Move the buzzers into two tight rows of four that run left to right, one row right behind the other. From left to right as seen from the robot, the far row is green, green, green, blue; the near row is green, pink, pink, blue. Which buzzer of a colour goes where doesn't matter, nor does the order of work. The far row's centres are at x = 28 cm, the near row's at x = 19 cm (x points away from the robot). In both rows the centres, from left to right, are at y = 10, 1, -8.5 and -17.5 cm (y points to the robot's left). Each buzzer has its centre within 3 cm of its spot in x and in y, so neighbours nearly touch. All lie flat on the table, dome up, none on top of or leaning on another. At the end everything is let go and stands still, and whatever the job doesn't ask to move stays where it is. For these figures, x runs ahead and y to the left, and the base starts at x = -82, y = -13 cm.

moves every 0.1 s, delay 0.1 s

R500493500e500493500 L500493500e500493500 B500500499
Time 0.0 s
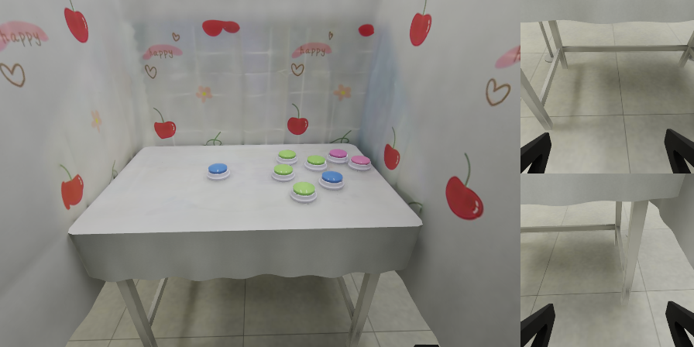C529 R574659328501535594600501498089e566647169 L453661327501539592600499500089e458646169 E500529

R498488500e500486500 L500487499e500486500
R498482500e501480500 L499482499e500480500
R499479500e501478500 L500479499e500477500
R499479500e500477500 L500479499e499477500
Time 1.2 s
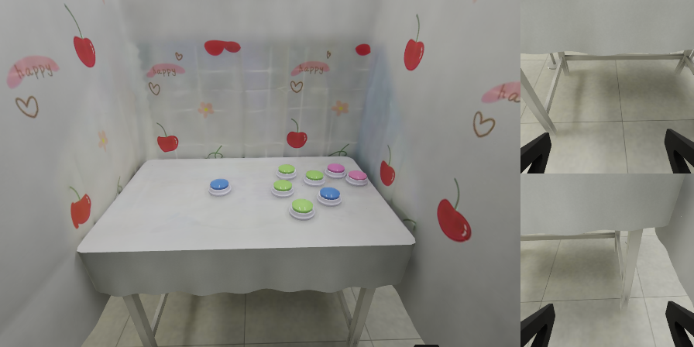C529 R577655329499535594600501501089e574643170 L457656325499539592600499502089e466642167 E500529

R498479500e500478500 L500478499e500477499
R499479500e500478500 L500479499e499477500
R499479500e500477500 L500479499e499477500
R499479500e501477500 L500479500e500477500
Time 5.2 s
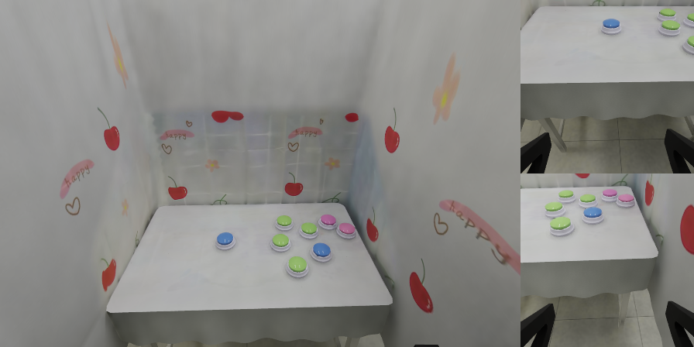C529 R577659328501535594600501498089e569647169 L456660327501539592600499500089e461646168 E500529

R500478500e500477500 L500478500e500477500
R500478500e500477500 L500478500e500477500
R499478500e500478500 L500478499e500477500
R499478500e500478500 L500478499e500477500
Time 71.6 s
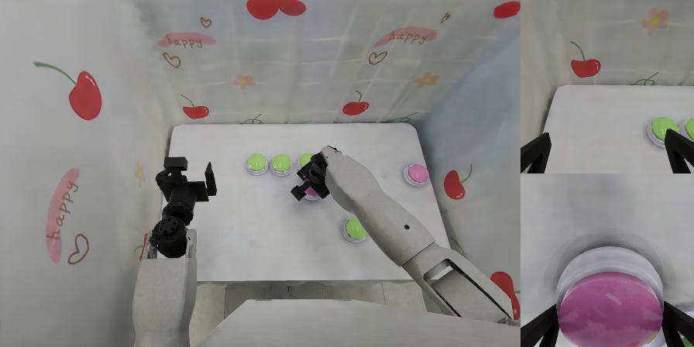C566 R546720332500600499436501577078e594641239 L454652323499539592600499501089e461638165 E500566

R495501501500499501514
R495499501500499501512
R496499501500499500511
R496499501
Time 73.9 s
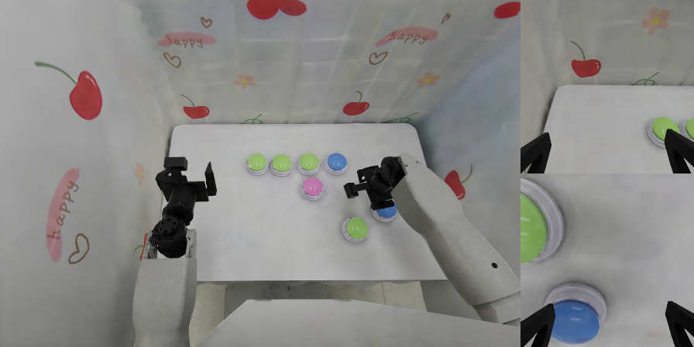C566 R590706319499600500482499598089e618637215 L454652323499539592600499501089e461638165 E500566

R542512479499512500500
R527516485499508500500
R512510493499504500500
R502502497
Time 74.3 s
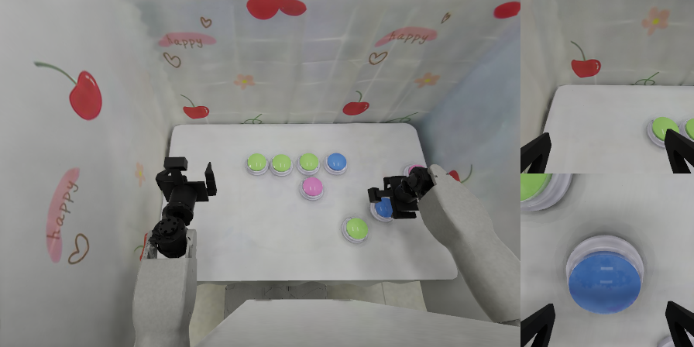C566 R607710312500600500498500600089e622634208 L454652323499539592600499501089e461638165 E500566

R499498500
R499498500
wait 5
R500505500
R500510500
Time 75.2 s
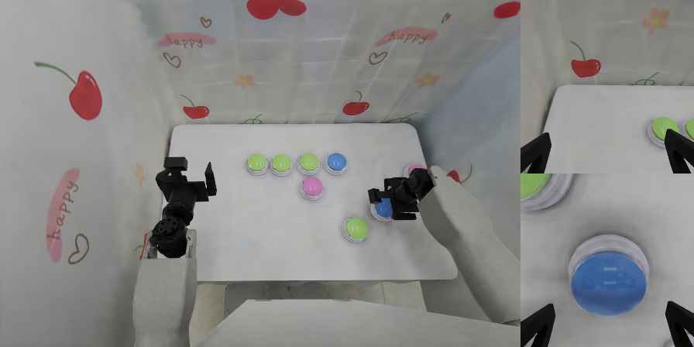C566 R607711312500600500499500600089e622634207 L454652323499539592600499501089e461638165 E500566

R501514501
R500515501
R500513502
R500512501
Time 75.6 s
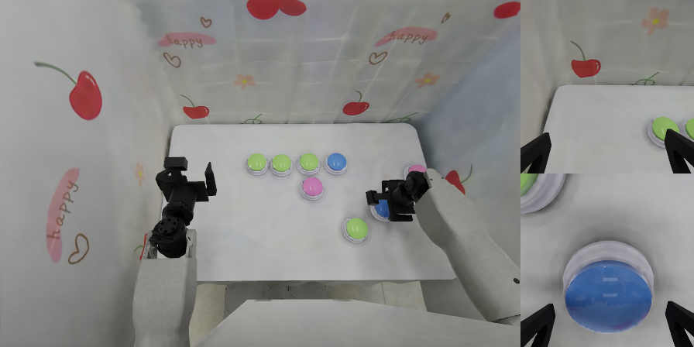C566 R607716312499600500499500600089e620635208 L454652323499539592600499501089e461638165 E500566

R500509501
R500508500
R500505500
R501503500
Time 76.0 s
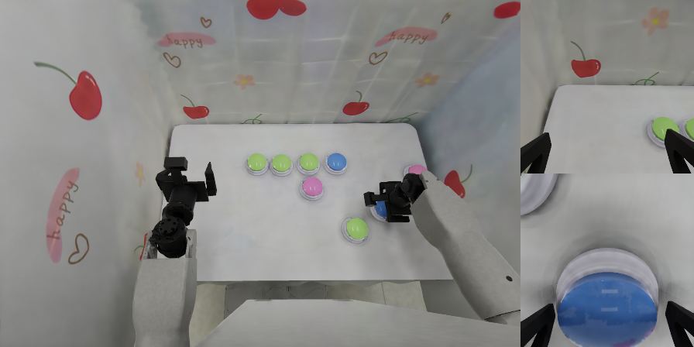C566 R607720312499600500499500600089e619636209 L454652323499539592600499501089e461638165 E500566

R501501500500499500470
R501500500500499500470
R501497500500500500482
R501494500500500499482
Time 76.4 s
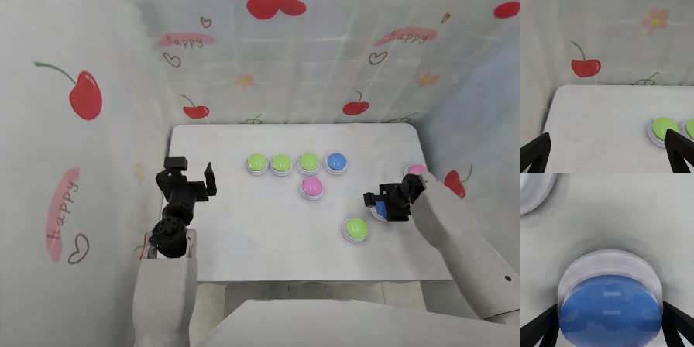C566 R607720312499600500499500600078e619636209 L454652323499539592600499501089e461638165 E500566

R501483500500500499482
R501472501
R501468501
R507467502
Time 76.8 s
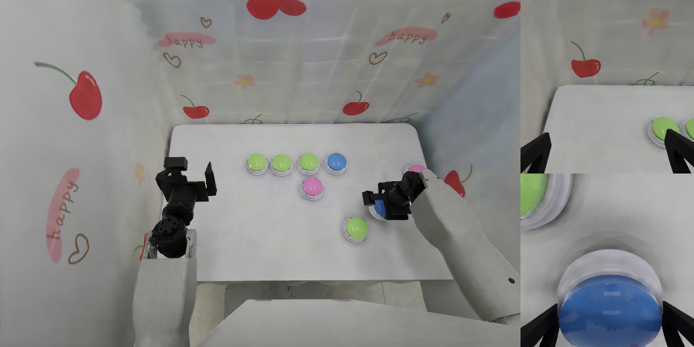C566 R604714312499600499499501600078e620636208 L454652323499539592600499501089e461638165 E500566

R506475501
R503484500
R502493499
R502497498
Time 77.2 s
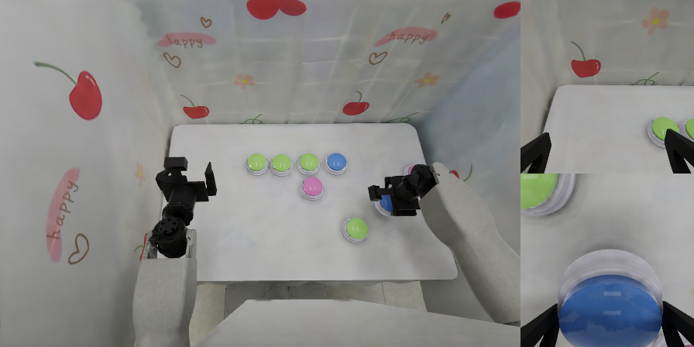C566 R605706313499600500499500600078e623634207 L454652323499539592600499501089e461638165 E500566

R503498499
R503498500
R504498500
R504498500
R503498500
R501498500
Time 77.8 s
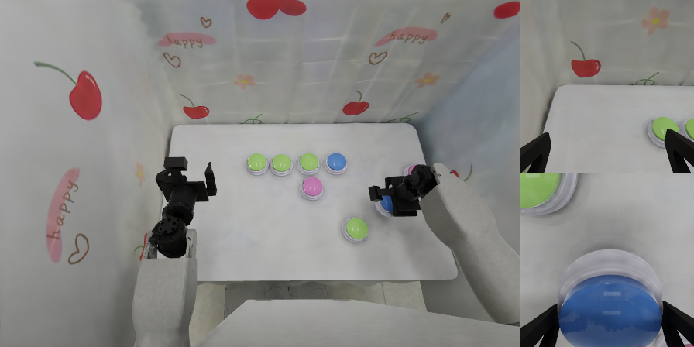C566 R606706312499600500499500600078e623634207 L454652323499539592600499501089e461638165 E500566

hold
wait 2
R489499506500494500490
R477499512500488500490
R463498522501481500490
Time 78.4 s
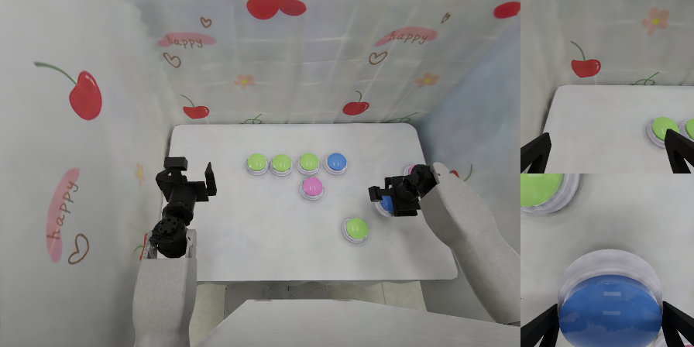C566 R604706313500600499494501600078e623634209 L454652323500539592600499501089e461638165 E500566

R457496529501477501490
R453495532501476501490
R452495532501477500490
R452499532502477500490
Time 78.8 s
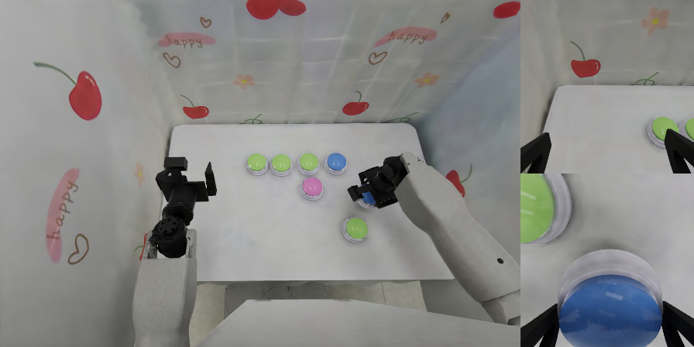C566 R588706321500600499463501593078e619635220 L454652323499539592600499501089e461638165 E500566

R451503531501476501490
R462512525501482501490
R473519520501488501490
R487523510500494500490
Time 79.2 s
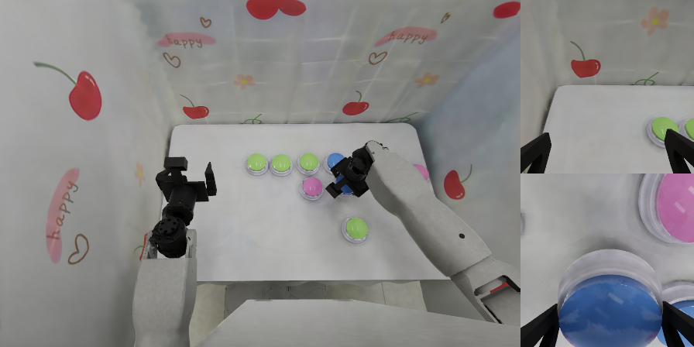C566 R570710331499600500437500578078e612637232 L454652323499539592600499501089e461638165 E500566

R495523503
R499517500
R499512500
R498506502
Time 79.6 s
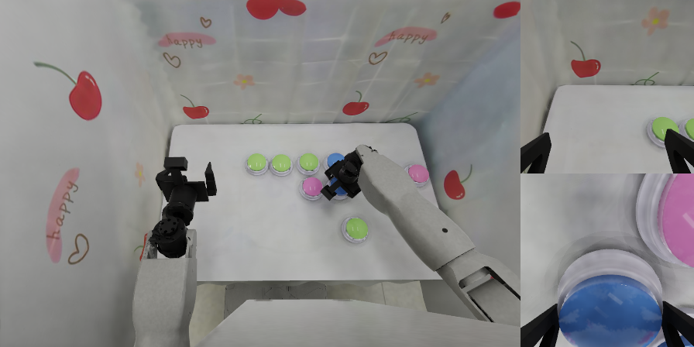C566 R570719331500600499435501576078e608638235 L454652323499539592600499501089e461638165 E500566

R497503502
R496501502501499501514
R496500502501499500512
R497500501500500500511
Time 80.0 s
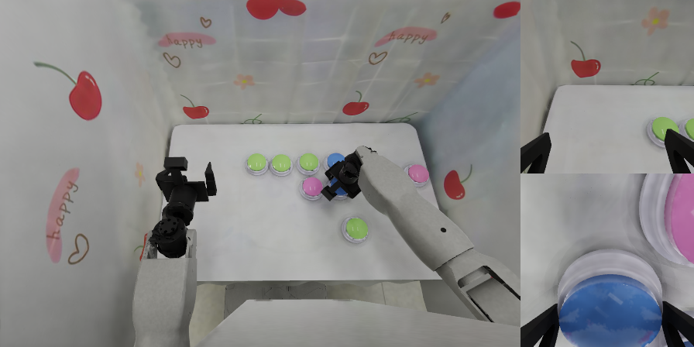C566 R570720332500600499435500576083e608638235 L454652323499539592600499501089e461638165 E500566

R497500500
R496499500
R497499501
R498499501
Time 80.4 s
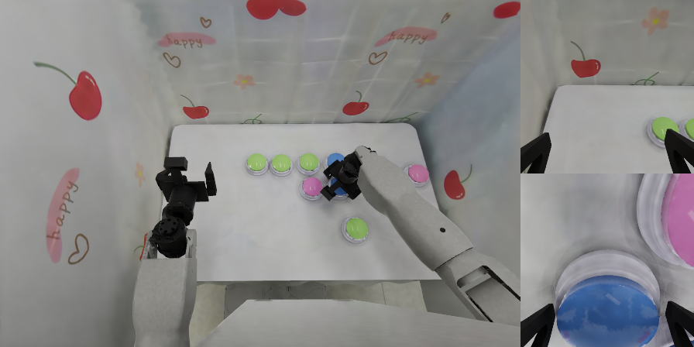C566 R569720332500600500435500576089e608638235 L454652323499539592600499501089e461638165 E500566

hold
hold
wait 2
R500482500
R500466500
